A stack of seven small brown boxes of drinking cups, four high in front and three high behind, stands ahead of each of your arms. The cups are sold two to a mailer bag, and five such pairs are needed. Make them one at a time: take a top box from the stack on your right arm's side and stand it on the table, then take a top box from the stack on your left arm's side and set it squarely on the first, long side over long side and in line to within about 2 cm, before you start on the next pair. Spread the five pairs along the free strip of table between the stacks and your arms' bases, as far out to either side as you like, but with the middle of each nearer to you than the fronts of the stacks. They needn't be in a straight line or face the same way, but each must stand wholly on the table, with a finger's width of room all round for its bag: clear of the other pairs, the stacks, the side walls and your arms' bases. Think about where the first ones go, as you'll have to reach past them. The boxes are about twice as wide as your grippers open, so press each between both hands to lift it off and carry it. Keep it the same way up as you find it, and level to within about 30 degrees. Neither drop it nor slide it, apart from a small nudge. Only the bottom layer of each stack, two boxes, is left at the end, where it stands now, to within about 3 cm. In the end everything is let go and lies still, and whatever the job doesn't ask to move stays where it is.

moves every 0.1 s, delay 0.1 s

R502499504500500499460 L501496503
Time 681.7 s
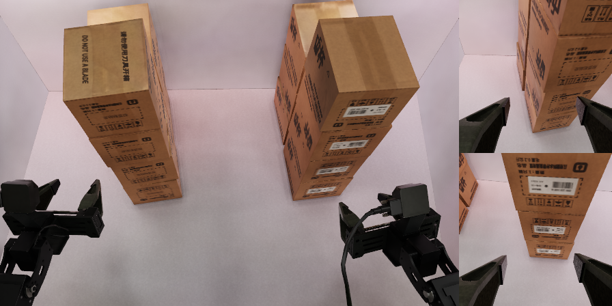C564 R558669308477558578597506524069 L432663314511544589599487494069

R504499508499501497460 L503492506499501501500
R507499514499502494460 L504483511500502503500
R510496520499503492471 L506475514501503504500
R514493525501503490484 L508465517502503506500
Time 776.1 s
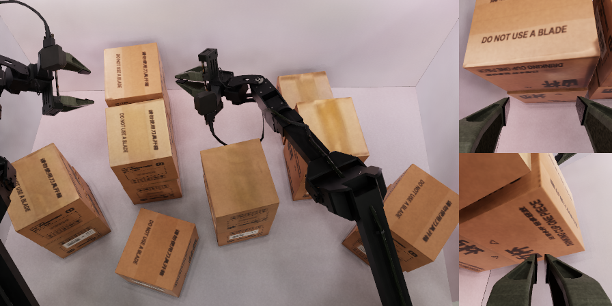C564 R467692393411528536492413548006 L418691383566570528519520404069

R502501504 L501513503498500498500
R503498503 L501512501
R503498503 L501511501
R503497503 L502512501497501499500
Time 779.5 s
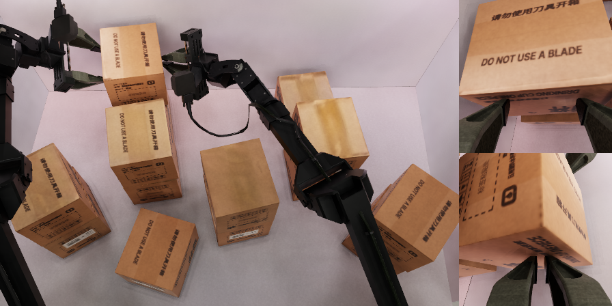C564 R460679397416533543492414550006 L428677389569568526518518403069

R440471449504488503500 L542481495503508497500
R440473449503488503500 L542482495503508498500
R440472450503489503500 L541482495503508498500
R439473449503488503500 L541482495504508498500
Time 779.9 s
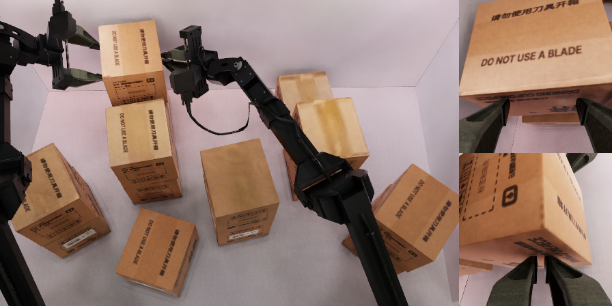C564 R460678397416533544492414550006 L428677389569568525518518403069

R440474449503488503500 L542482496504508497500
R440474449503488503500 L542483496503508497500
R440474449503488503500 L541483496503508498500
R441473449503488503500 L542483495504508498500
R440474449503488503500 L542484495503508497500
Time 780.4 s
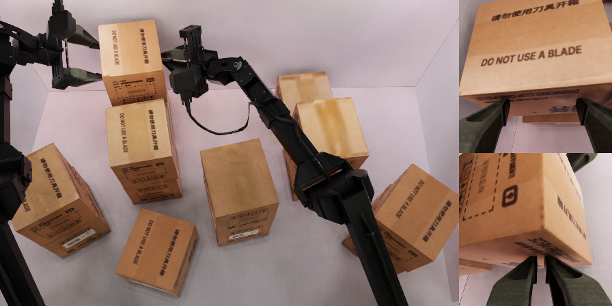C564 R460678397416533544492413550006 L428676389569568526518518403069

R440474449503488503500 L542484495503508497500
R441475450503488503500 L542484495503508498500
R440475449503488503500 L542485495503508498500
R440467449503489502500 L542476495503508497500
R440459448503490502500 L541467494503508497500
R441445447504492501500 L541455492504509496500
R442436445504493501500 L541447490504509496500
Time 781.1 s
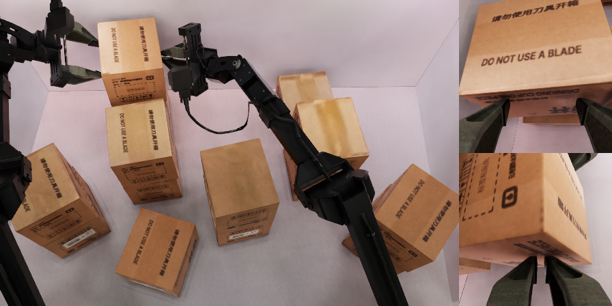C564 R460674397418534546492414551006 L428672389569568525518517403069

R444431439504494500500 L541438484504509496500
R446429433504494499500 L541434478504509496500
R450436425504492500500 L540442469504509497500
R453446420503491501500 L540452463503510498500
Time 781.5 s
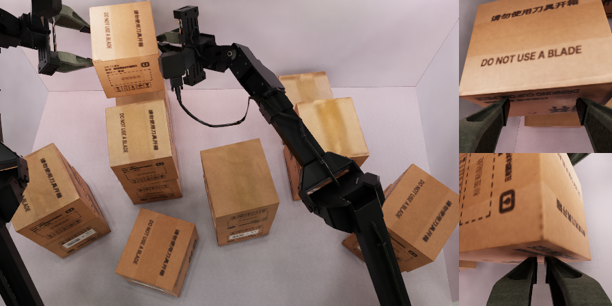C564 R461659393421536551493414550006 L429659385570567525518517403069

R458461412501489503500 L541463454502509499500
R462471408501488503500 L539473448501509499500
R466481401500486505500 L539482441502509501500
R471488399499485506500 L537490437501509501500
